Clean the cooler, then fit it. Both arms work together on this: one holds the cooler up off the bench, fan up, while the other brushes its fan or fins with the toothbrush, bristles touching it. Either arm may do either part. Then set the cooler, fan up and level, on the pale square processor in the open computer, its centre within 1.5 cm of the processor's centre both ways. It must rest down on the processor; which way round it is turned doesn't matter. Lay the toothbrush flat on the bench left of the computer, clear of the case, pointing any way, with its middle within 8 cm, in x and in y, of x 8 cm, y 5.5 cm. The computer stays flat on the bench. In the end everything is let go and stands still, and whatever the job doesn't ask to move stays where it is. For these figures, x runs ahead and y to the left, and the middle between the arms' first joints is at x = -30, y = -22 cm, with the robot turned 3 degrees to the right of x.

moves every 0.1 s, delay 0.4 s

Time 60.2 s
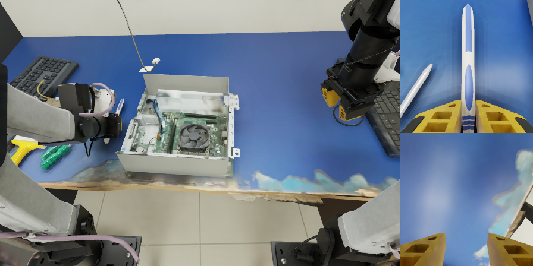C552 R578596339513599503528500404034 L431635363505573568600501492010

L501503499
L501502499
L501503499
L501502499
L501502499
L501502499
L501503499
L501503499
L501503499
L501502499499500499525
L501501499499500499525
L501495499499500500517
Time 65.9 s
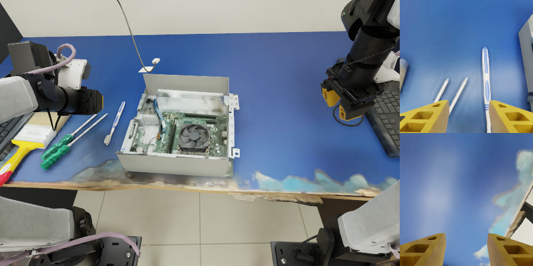C552 R578596339513599504528500404034 L423611362506574567600500492033

hold
hold
hold
hold
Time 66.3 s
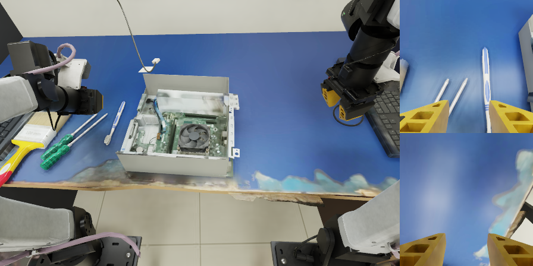C552 R578596339513599504528500404034 L423611362506574567600500492033

hold
hold
hold
hold
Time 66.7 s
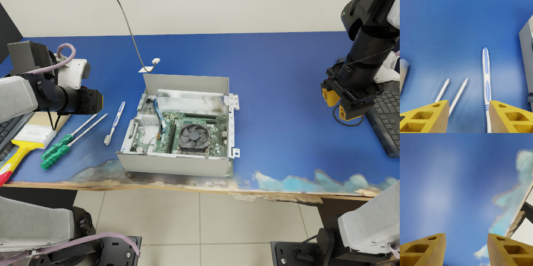C552 R578596339513599504528500404034 L423611362505574567600500492033

done
